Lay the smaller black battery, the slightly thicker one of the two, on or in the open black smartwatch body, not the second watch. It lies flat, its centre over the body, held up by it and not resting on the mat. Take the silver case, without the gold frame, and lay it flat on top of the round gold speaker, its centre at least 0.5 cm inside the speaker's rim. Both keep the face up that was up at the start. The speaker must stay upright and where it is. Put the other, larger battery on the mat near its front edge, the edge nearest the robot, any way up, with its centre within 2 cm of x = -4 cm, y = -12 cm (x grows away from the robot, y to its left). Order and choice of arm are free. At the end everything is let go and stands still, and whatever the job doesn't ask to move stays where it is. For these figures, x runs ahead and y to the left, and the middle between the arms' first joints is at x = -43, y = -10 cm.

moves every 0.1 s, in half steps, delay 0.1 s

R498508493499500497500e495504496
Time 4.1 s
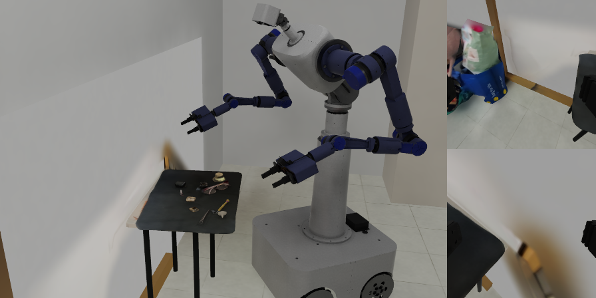C520 R448669794413538470458472586082e585648861 L537654596412536468467503594082e683639649

R495532473500496489500e478512486
R488560445500492481500e455524473
R488580410499486474500e431532460
R493590378499478468500e410534450
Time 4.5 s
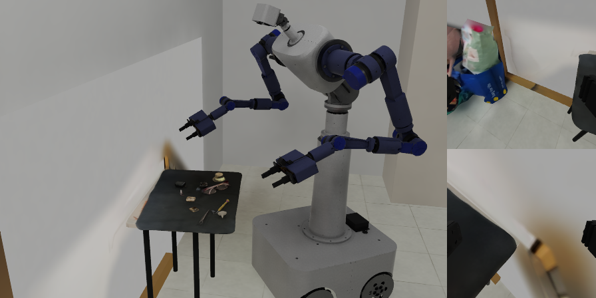C520 R446683780422551463447479583082e574652855 L537654596412536468467503594082e683639649

R504592348503468463500e391532442
R520584328507460462500e376526436
R536572324512452466500e369514433
R552558334517446470500e367502433
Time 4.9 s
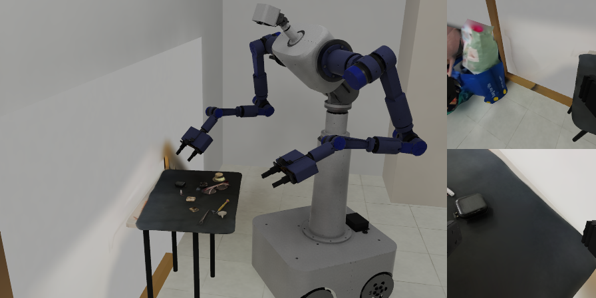C520 R450699750448569450424491565082e553656845 L537654596412536468467503594082e683639649

R561544354523444472500e367490433
R561534384527444478500e370478436
R555524418528446482500e382468444
R545518452528452487500e398464452
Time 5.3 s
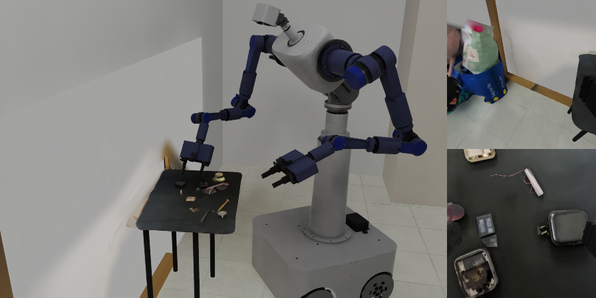C520 R463708725484585451404498528082e528653833 L537654596412536468467503594082e683639649

R532512477526462492500e416464461
R520506490521472495500e440470472
R511504498514482497500e464482481
R505500498504492499500e488494491
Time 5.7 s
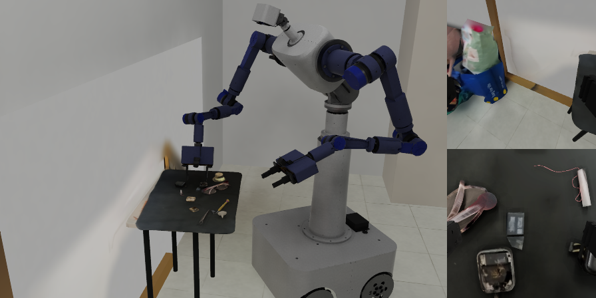C520 R467710722497593462400500507082e514648826 L537654596412536468467503594082e683639649

hold
R504502499
R504502499
hold
R503504499501500498460
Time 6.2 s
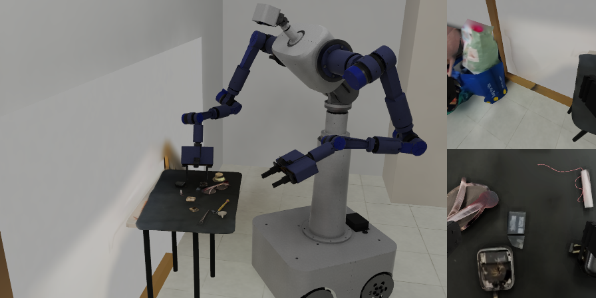C520 R467710722497593463400499506082e513647826 L537654596412536468467503594082e683639649

R503508499501500498460
R503508499500498500463
R503508499500498500479
R503508499500500500491
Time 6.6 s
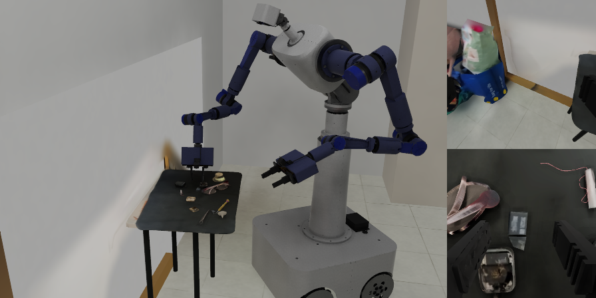C520 R468712722498593463400500506036e513647825 L537654596412536468467503594082e683639649

R503508499
R503508499
R503508499
R503508499
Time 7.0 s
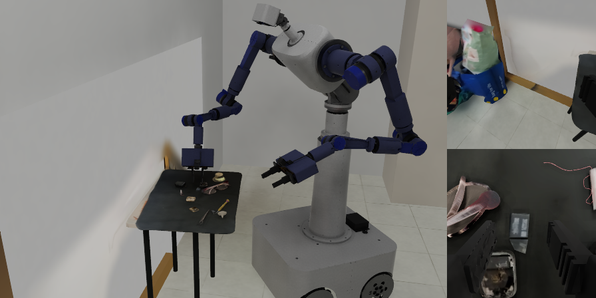C520 R468713722498593462400500506034e513647825 L537654596412536468467503594082e683639649

R503510499500498500500
R503510499
R503508499
R503508499
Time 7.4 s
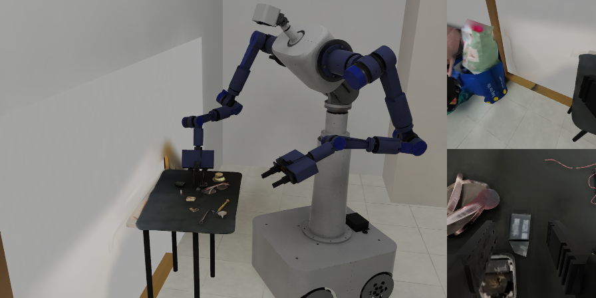C520 R468714721498593462400500505034e513647825 L537654596412536468467503594082e683639649

R503508499
R503508499500498500500
R503508499
R503508499
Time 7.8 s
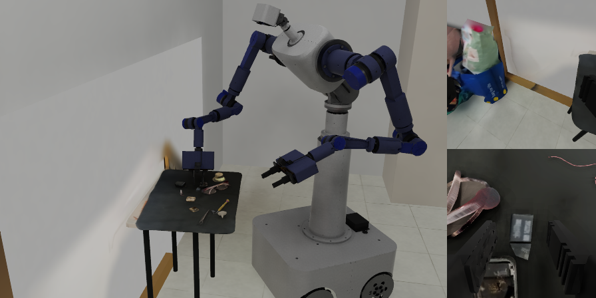C520 R469716721499593462400500504034e514648824 L537654596412536468467503594082e683639649

R501508498
R503510499
R503510499500498500500
R503508499
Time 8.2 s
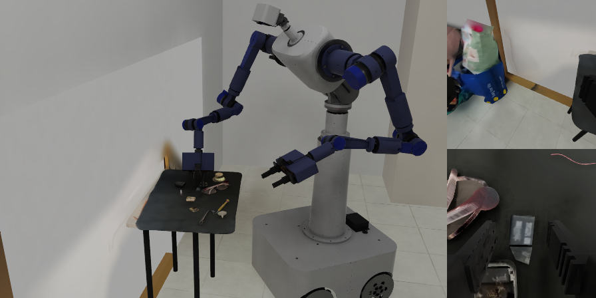C520 R469718721499593462400500503034e514648824 L537654596412536468467503594082e683639649

R503508497
R503508497
R503506499
R502508501
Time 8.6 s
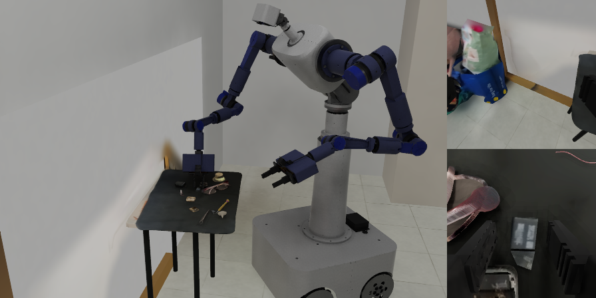C520 R469719721499593462400500503034e514648823 L537654596412536468467503594082e683639649

R500508500
R500508500
R502506501
R502506501
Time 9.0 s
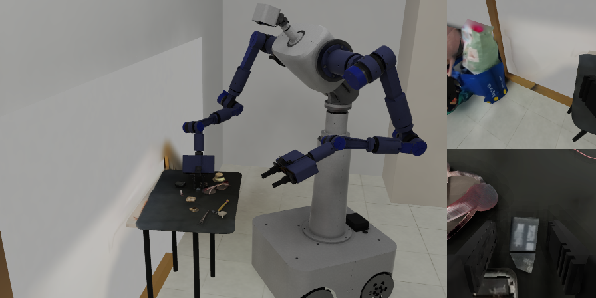C520 R469721721499593462400500503034e515648823 L537654596412536468467503594082e683639649

R502506501
R501506498
R501506498
R502506501
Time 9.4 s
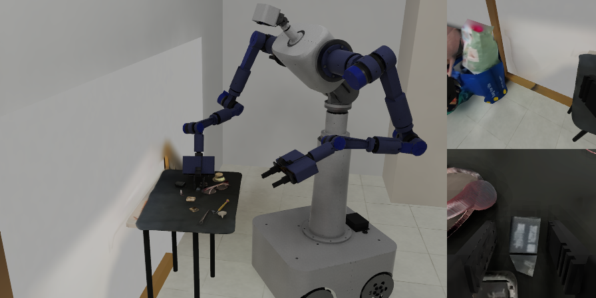C520 R469722721499593462400500503034e515648823 L537654596412536468467503594082e683639649

R500500500
R500500500
R501500503
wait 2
R502500501500500500488
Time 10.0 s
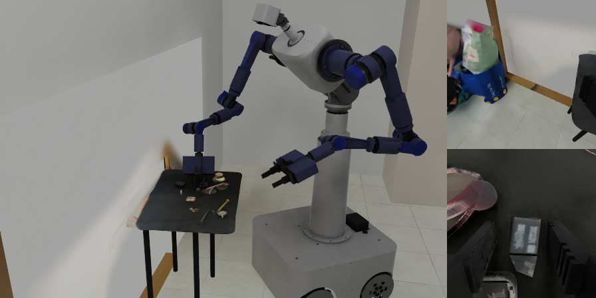C520 R469722721499593462400500503034e515648823 L537654596412536468467503594082e683639649

R502498501500500500488
R502498501500500500484
R500500500500500500488
R500500500500500500493
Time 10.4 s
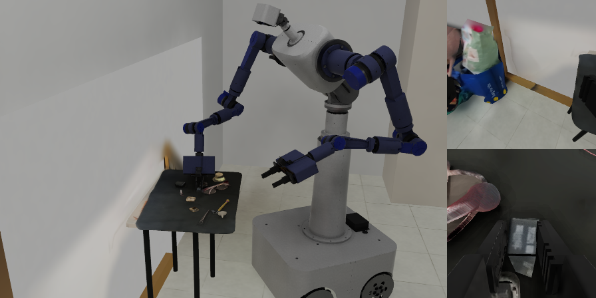C520 R470721720499593462400500503019e515648823 L537654596412536468467503594082e683639649

R500500500500500500493
R500500500500500500493
R500478500
R500456500
R500442500
R500432500
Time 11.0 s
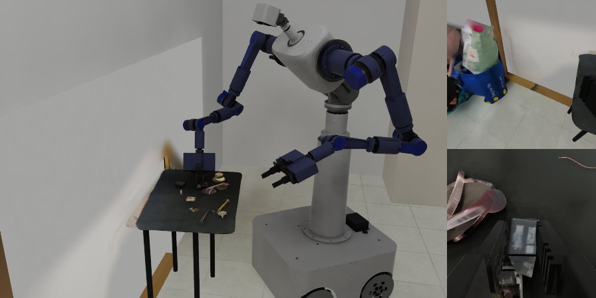C520 R470714720499593462400500503019e514648824 L537654596412536468467503594082e683639649

R500428500
R497430501
R498430499
R498430499
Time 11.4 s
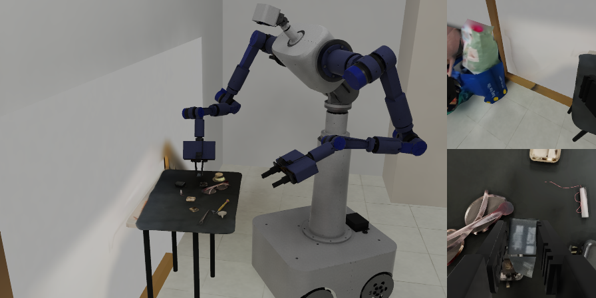C520 R470699720499593462400500503019e510646825 L537654596412536468467503594082e683639649

R498458499
R498488499
hold
hold
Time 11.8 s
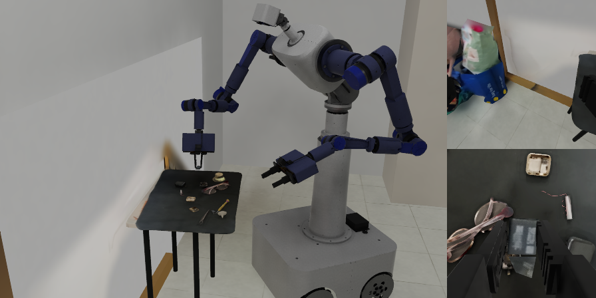C520 R470693720499592462400500503019e509645823 L537654596412536468467503594082e683639649

hold
R515516488501504498490e507504492
R552556455503512499490e523512472
R598594423503516499504e542520454
R627602408500516500500e552522444
R623582413499512502490e549518446
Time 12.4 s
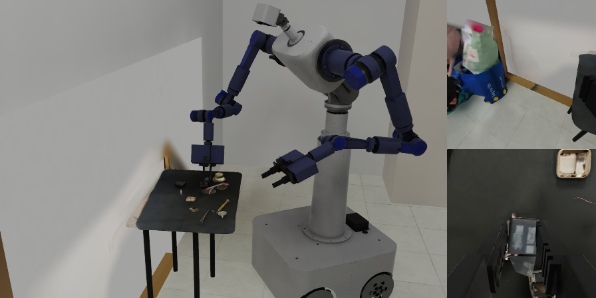C520 R487710707495593464401501515019e514647818 L537654596412536468467503594082e683639649

R586548440497506501490e533510461
R537518475497502501504e514504486
R508504495
hold
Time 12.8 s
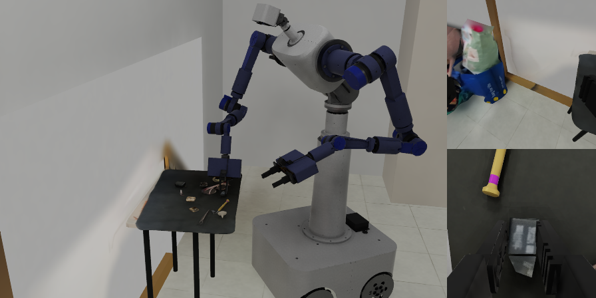C520 R498716699494593463402501518019e520649812 L537654596412536468467503594082e683639649

hold
hold
R499504502
R499506502
R500508500
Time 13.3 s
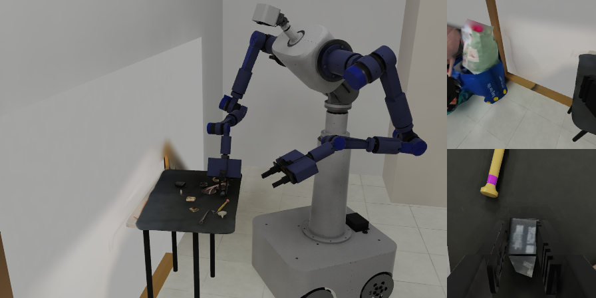C520 R498716699494592463402500518019e520649812 L537654596412536468467503594082e683639649

R500508500
R500508500
R500508500
R500508500
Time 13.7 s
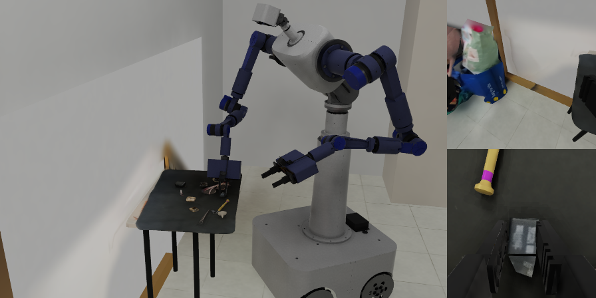C520 R498718699493593463402500518019e520650812 L537654596412536468467503594082e683639649

R502508501
R502506501
R500506500
R500508500
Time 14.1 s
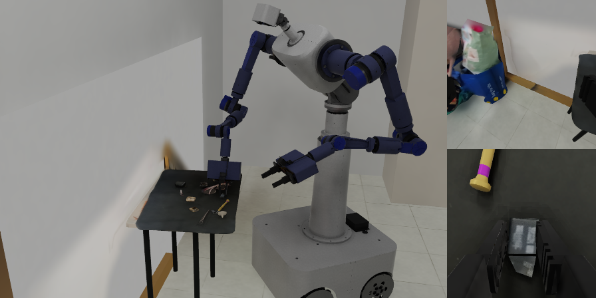C520 R498720700493593463402500519019e520650812 L537654596412536468467503594082e683639649

R500506500
R500506500
R500506500
R500506500
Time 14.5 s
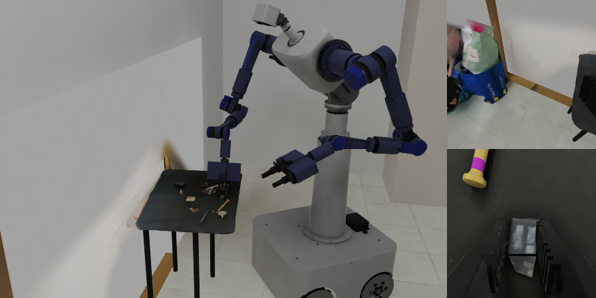C520 R497721700493593463402500519019e521650812 L537654596412536468467503594082e683639649

R501504498
R500500500
R500500500
hold
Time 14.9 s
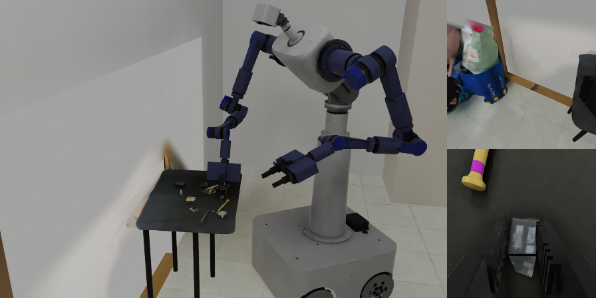C520 R497721699493592463402500519019e521650812 L537654596412536468467503594082e683639649

hold
R500498500500500500508
R500496500
R500498500500500500514
R500500500500500500511
hold
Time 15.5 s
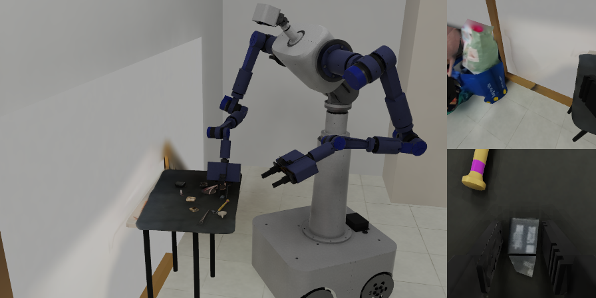C520 R497721699493592463402500519031e521650812 L537654596412536468467503594082e683639649

hold
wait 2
R500478500
R500456500
R494440481499514502514
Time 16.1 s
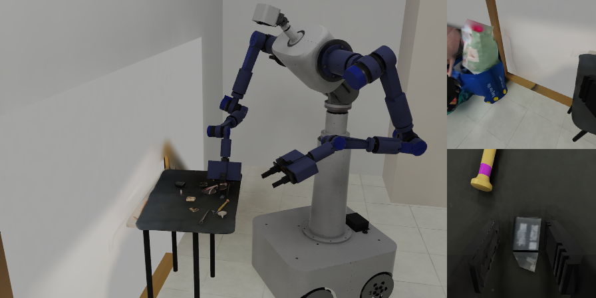C520 R498717699493592463402500518030e521650811 L537654596412536468467503594082e683639649

R488432464497528501514
R495458473497516501506
R499488491
hold
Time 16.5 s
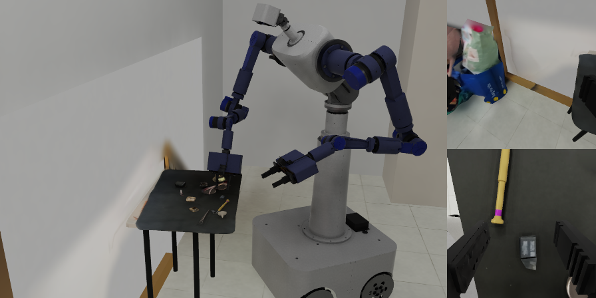C520 R497708694488592462405500530044e521649807 L537654596412536468467503594082e683639649

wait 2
R493502495500504500500e502500494
R479508482499516502500e511500476
R461514467499530504500e521498454
R454516451499540504500e531496432
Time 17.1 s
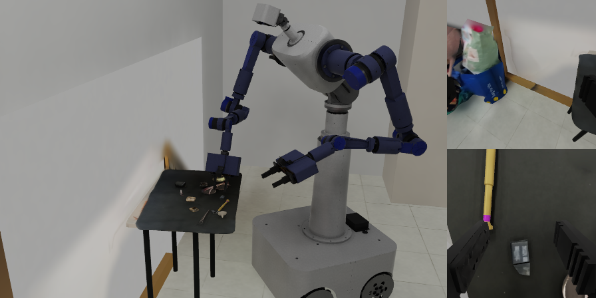C520 R491710691482592465409498541044e524649801 L537654596412536468467503594082e683639649

R454518445497548503500e540490419
R462518441496550505500e547484411
R474518442496550505500e550476408
R493514442494546504500e550470408
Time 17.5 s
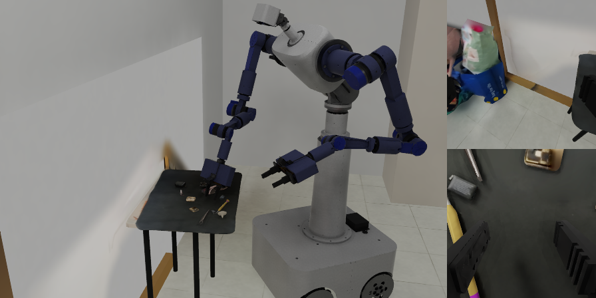C520 R482715680467590472431497573044e532645785 L537654596412536468467503594082e683639649

R510510444495538502500e550466414
R521506448496532501500e545462423
R528502453496524501500e538464437
R526500463495516502500e530472453
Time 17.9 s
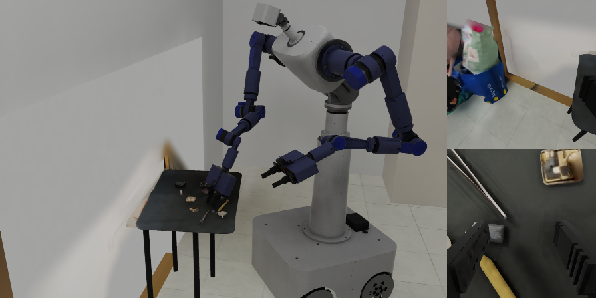C520 R486717670459589479452499588044e541639770 L537654596412536468467503594082e683639649

R519500477497508501500e518484475
R510500491e506492489
hold
hold
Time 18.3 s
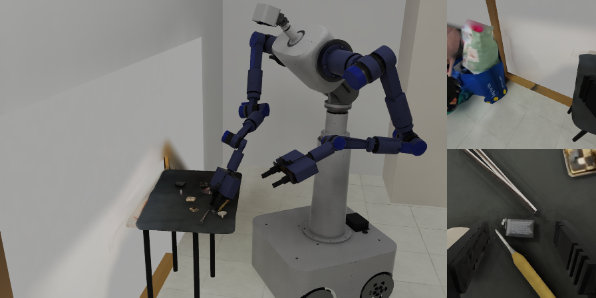C520 R488717667458589479455500589044e544636765 L537654596412536468467503594082e683639649

hold
hold
R498502499500500500489
R496506499500500500489
R497506497500500500494
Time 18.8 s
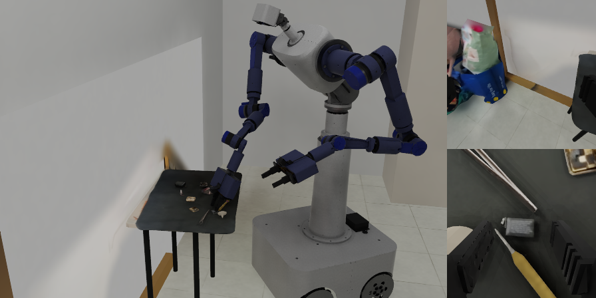C520 R488718667459589479455500589035e544636764 L537654596412536468467503594082e683639649

R497506497
R495506496
R495506496e481494500
R495506496e478494501
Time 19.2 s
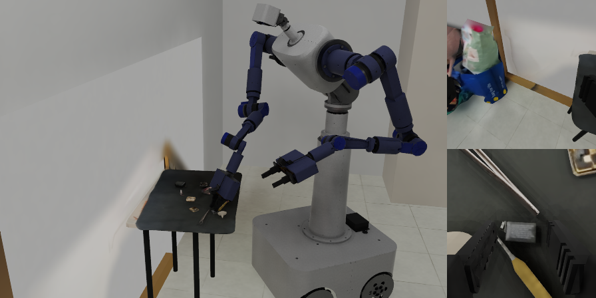C520 R487719666458589479455500589033e542635763 L537654596412536468467503594082e683639649

R494506498
R496506499
R496506499
R499508497
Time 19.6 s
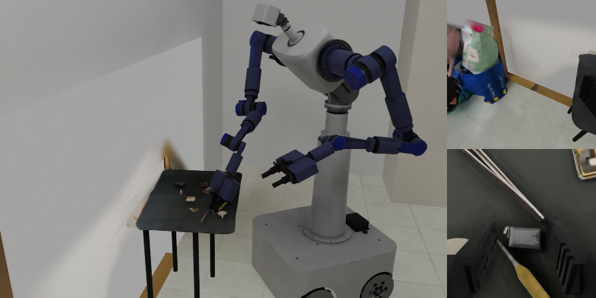C520 R487720666458588479455500589033e540634763 L537654596412536468467503594082e683639649

R501508498
R499506502
R500504500
R500500500
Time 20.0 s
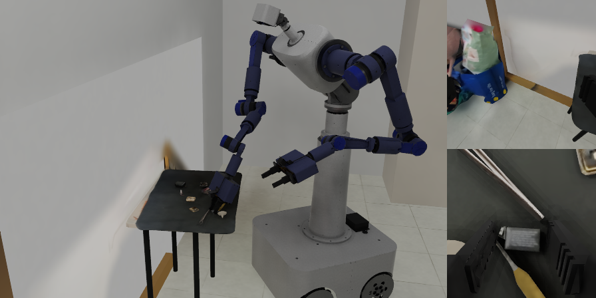C520 R487721666458588479455500589033e540633762 L537654596412536468467503594082e683639649

R500500500
hold
hold
R500500500500500500492
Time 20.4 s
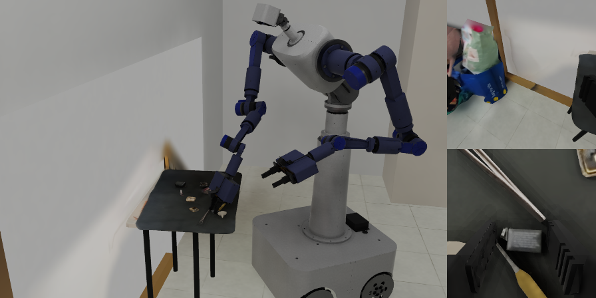C520 R487721666458588479455500589033e540633762 L537654596412536468467503594082e683639649

R500498500500500500492
R500500500500500500486
R500500500500500500489
R500498500500500500493
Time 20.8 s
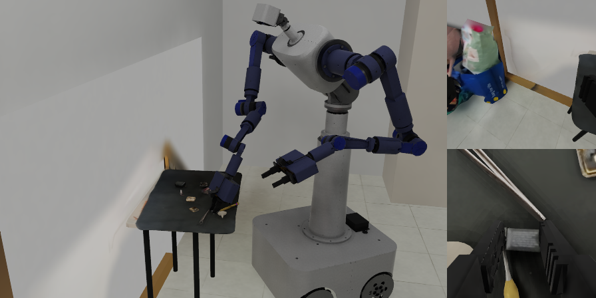C520 R487721666458588479455500589022e540633762 L537654596412536468467503594082e683639649

R500500500500500500494
R500500500500500500494
R500500500500500500504
R500478500
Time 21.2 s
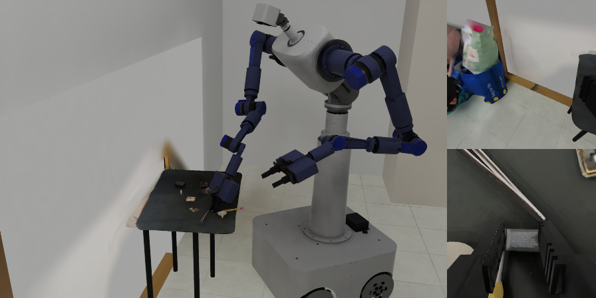C520 R487721666458588479455500589022e540634763 L537654596412536468467503594082e683639649

R500456500
R497440520500514500500
R494434540500528500500
R493432559500524500500e503530539
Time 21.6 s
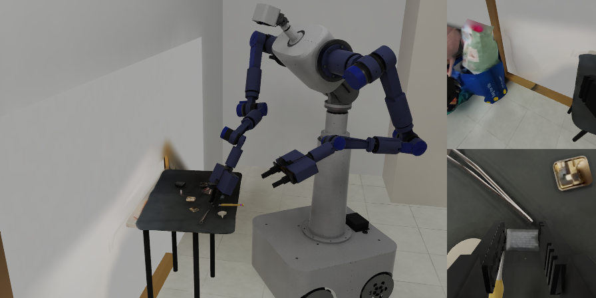C520 R486706671456588484466500594022e542637767 L537654596412536468467503594082e683639649

R492432574500518500500e497538554
R494464547500508500500
R500494513
hold
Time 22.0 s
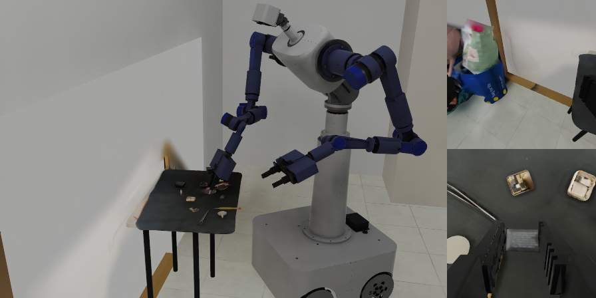C520 R485700679455588487472500596022e542641772 L537654596412536468467503594082e683639649

hold
hold
R494504511499504502500e492504510
R478512543497510503500e468518542
R463522584496516505500e438532584
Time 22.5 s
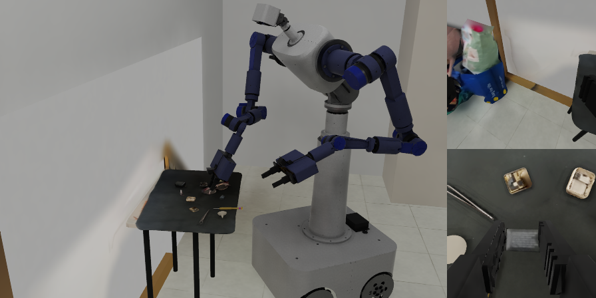C520 R483701682454588487474501597022e538643778 L537654596412536468467503594082e683639649

R458532623496522505500e413532617
R467540650499522502500e402522641
R479542669503520499500e403508650
R492540669505518498500e414492643
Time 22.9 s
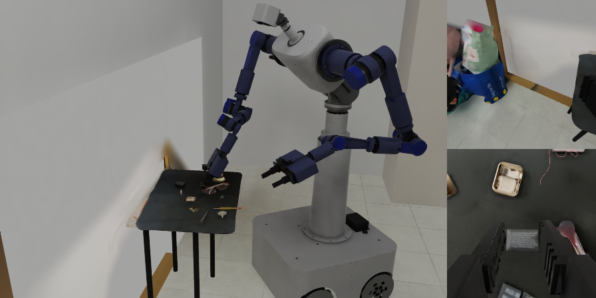C520 R477708711452587493492504600022e522647801 L537654596412536468467503594082e683639649

R500532647508514496500e433484616
R502518594506508496500e459486572
R499508538e485494531
R497502508
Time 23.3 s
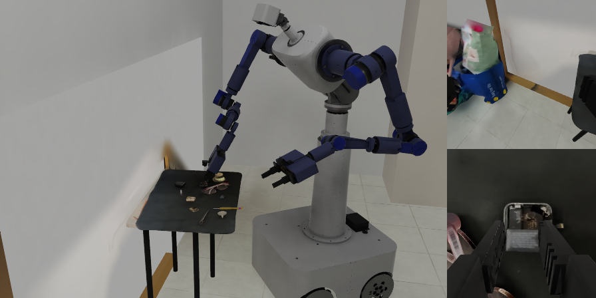C520 R477713733453588500499500600022e511645820 L537654596412536468467503594082e683639649

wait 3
R497502501
R496504501
R494504500
R494506500
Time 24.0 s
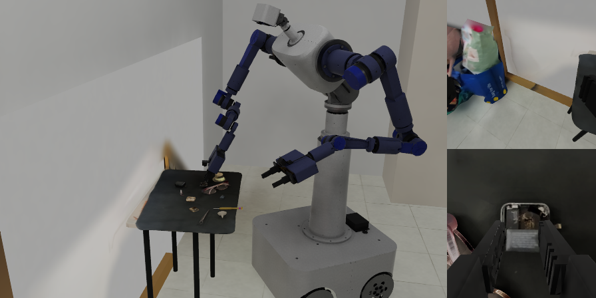C520 R477714733453588500499500600022e511645820 L537654596412536468467503594082e683639649

R494506500
R493504502
R493504502
R494506500
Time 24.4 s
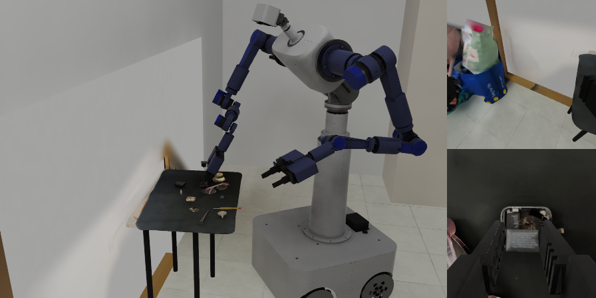C520 R476715732453589499499500600022e511645820 L537654596412536468467503594082e683639649

R494506500
R494504500
R494504500
R496504501
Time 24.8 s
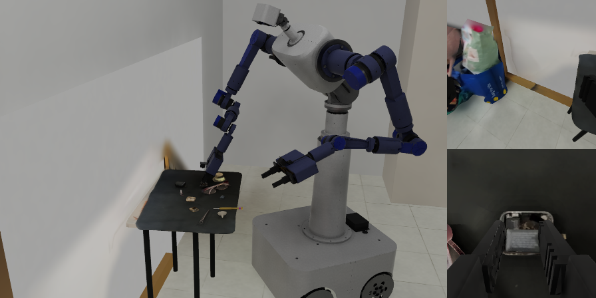C520 R475716732453589499499500600022e511645820 L537654596412536468467503594082e683639649

R499506502
R499506502
R500506500
R500506500
